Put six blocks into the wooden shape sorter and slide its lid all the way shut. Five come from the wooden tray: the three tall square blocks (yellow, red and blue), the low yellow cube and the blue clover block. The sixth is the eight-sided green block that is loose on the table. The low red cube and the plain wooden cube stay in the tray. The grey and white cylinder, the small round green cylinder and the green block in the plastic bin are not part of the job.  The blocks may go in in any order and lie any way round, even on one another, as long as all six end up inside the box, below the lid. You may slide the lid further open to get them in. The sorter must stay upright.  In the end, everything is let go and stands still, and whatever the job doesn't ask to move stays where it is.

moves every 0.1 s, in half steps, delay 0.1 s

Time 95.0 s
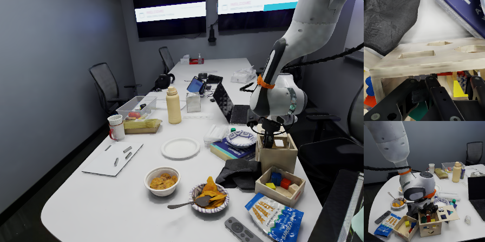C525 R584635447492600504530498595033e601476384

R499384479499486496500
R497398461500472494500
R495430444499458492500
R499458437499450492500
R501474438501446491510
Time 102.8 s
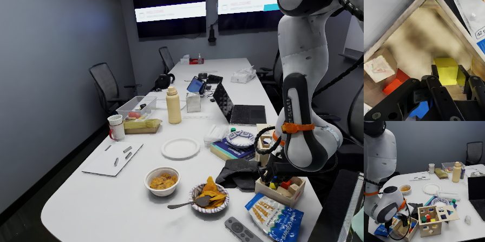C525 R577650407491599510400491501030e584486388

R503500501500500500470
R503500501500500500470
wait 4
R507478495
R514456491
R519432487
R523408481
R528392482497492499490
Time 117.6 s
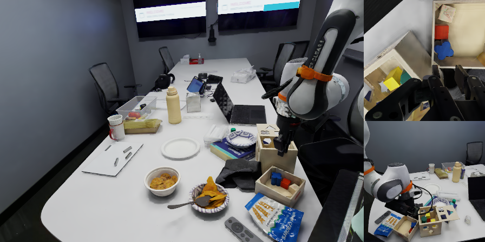C525 R589620417501600508424506435027e610460358

R496580470496534501500e480546605
R498564484496526499500e475540585
R500556494496520499500
R499544503497516499500
R499536504499512498500
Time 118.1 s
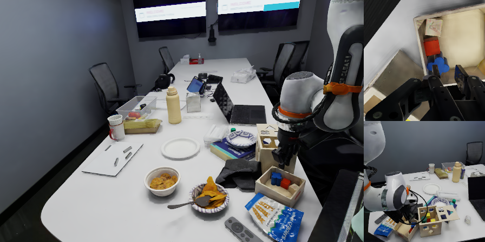C525 R588629411502600507414505449027e609465370

R501534502499510498500
R500532500499510498500
R500532500499510498500
R500528500497508499500
R501524502e487520528
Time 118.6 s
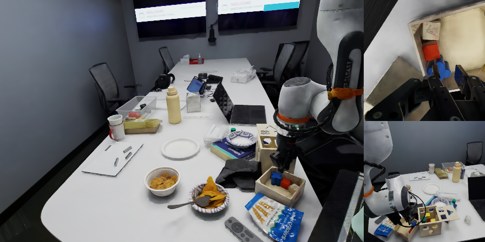C525 R588633411504600507411507455027e605468375

R501518504
R503512503
R501510504
R501508504
R501508504
R501508502
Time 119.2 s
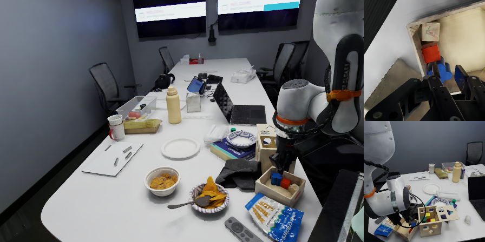C525 R588635411505600506410507456027e603470376

R503508501
R500504500
hold
hold
hold
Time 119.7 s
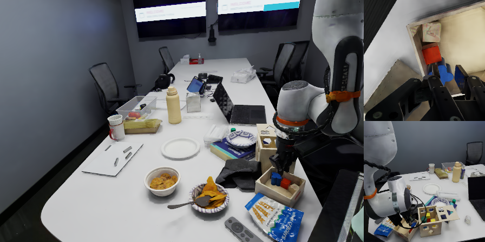C525 R588636411504600505410506456027e603471378

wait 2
R500510500
R500518500500498500500
R500524500
R501528504
R499530504
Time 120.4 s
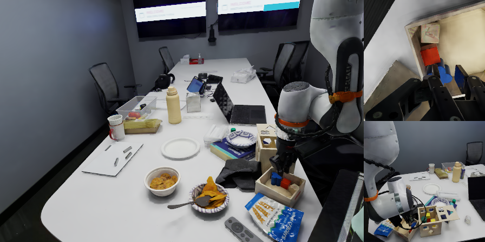C525 R588637411503600506411505455027e602472380

R500528506
R500528506
R501526508
R498520507
R501514508
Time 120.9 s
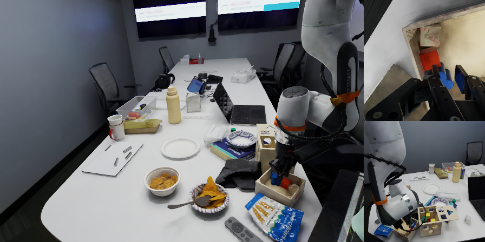C525 R588641410503600505411505455027e599476384

R505508507
R504504505e489502500
R503502503e489500498
R501502504
R501502504
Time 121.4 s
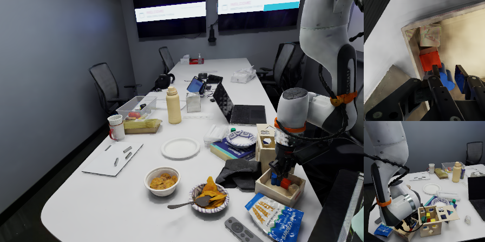C525 R588643411503600505411505455027e599478386

hold
hold
hold
hold
hold
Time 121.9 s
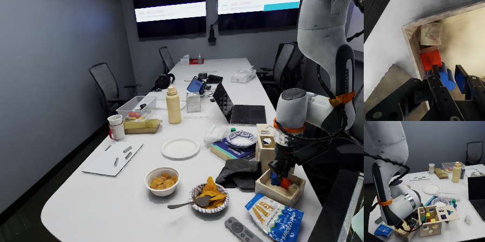C525 R588643411504600506411506455027e598478386

R503506501e496506506
R501512502e502510512
R499518503498500501500
R497520503
R492520507
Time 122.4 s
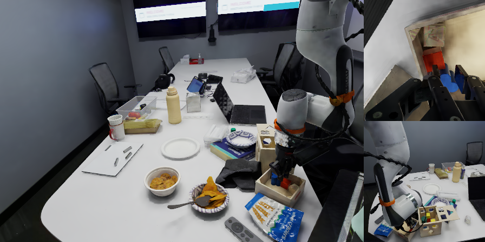C525 R589644412505600506411507455027e598479387

R488518508
R488512508e511510513
R489508506
R492504503
R496502501
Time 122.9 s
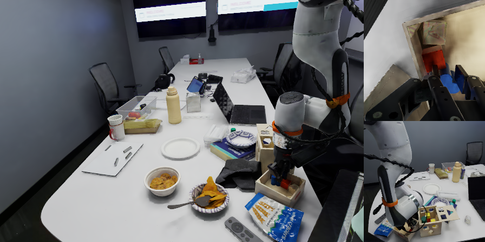C525 R589646413505600505411507455027e597481389

hold
R496502501
hold
hold
hold
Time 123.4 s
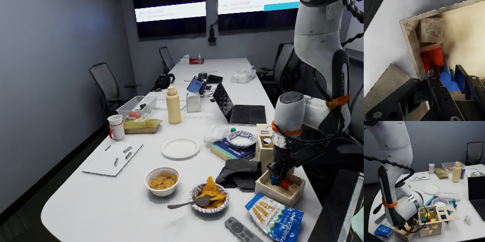C525 R588647413503600505411505455027e598481390

hold
R501500496
R501498496
R501498496
R502498495
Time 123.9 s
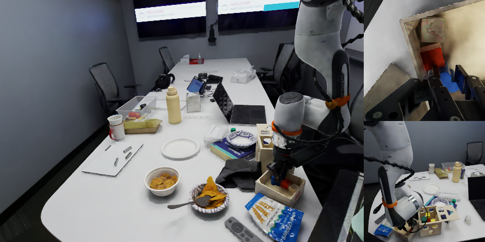C525 R588647413504600505411506455027e599482390

R503498497
hold
hold
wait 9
R500496500500500500472
R500498500500500500472
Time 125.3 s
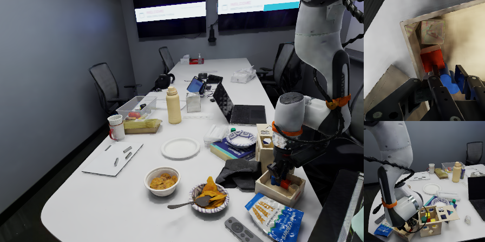C525 R588647413504600505411506455026e599482390

R500498500500500500476
R497498499500498500482
R497500499500498500482
R497500499500498500482
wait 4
R497478492
R497456484
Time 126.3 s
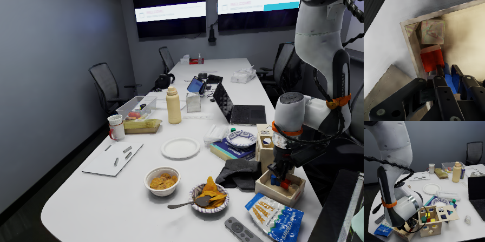C525 R588647413504600505411506455017e598480389

R493432479
R489414476
R489398474e602396375
R499384473e626390352
R519358483496494499490e609384298
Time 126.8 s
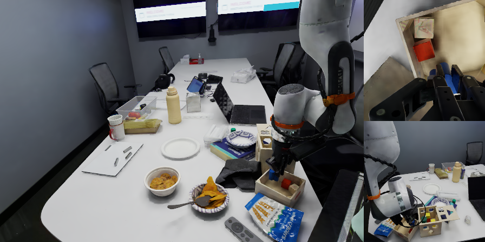C525 R584638411503600506411505455017e596473378

R537332496497488497490e571392246
R539356497499488496490e539416274
R542358523497484497490e525434294
R545360550496480499490e520452323
R548386576498480501490e515472387
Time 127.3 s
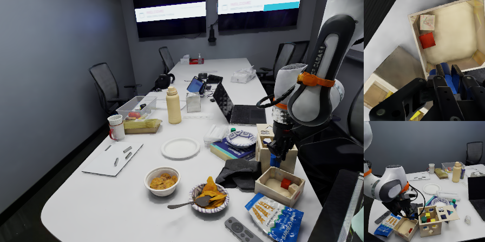C525 R586621413504600504412506453017e608461358

R545416597499482503490e512488451
R538452607499486503490
R522482581498492501490
R517502585496494501490
R515512586496494501490
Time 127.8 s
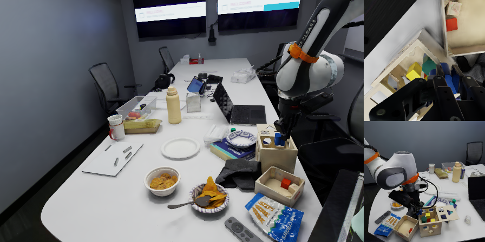C525 R593607426503600505417506445017e610457346

R516514592494494502490
R517514591496494501490
R513514574
R512514564
R509512556
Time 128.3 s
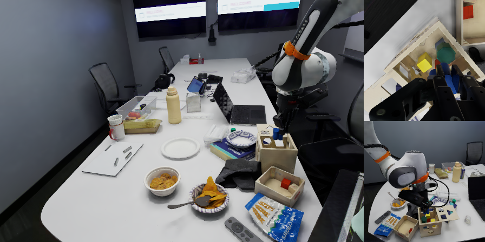C525 R596607436503600505419505442017e610459353

R510510554496498499490
R510510552
R511510549
R510510547498498501490
R510510545
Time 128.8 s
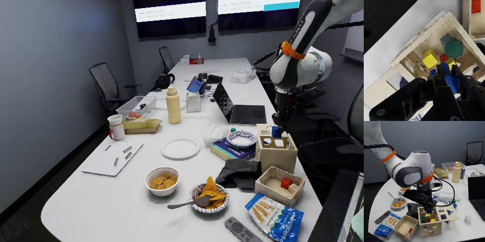C525 R597607441502600504419504441017e611460357

R511510543
R509510537
R507510532
R506510528
R505510526
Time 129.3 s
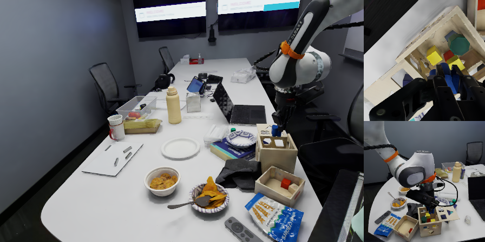C525 R598608444502600504420504441017e611461360

R504508522
R502508516
R498504507
R496502501
R495498498
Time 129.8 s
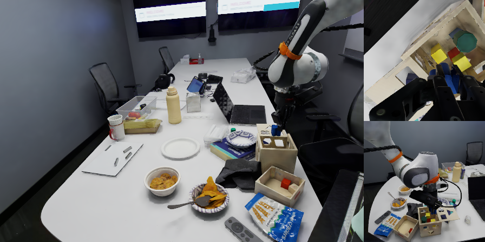C525 R599609448502600503420504441017e611462363

R497496497
R499496496
R501496496
R501496497
R501496497
R501496497
R501496497
R501496497
R501496496
R501496496
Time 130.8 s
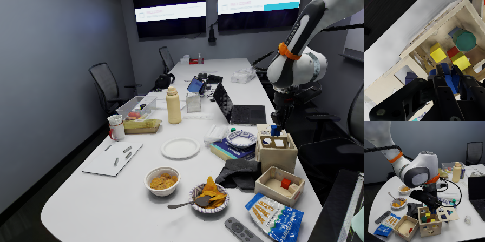C525 R598609448502600503420504440017e611462363

R501498496
R501500496
R501502496
R501502496
hold
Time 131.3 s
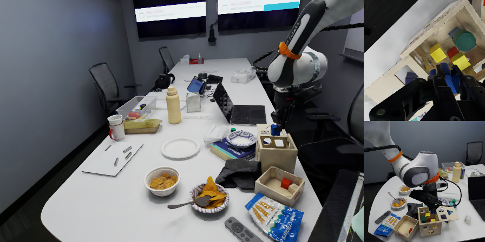C525 R598609448502600503420504440017e611462363

hold
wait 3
R501512502502490499490
R503522501504484499490
R503548501506482498490
R503570503506484500490
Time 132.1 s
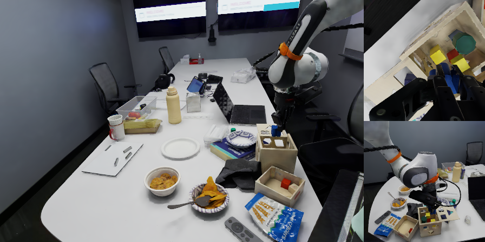C525 R598609447503600504422505438017e611462364

R503588508504488501490
R506592511503494501490
R505582515
R502570518
R499560522
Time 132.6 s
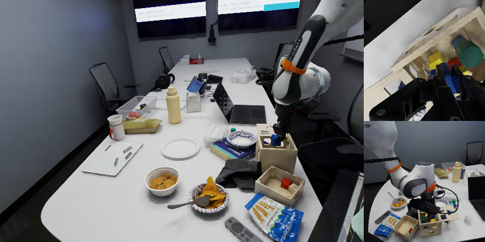C525 R599621445503600506426506434017e611466371

R496550525
R494544525
R494540525
R496538525
R498538524
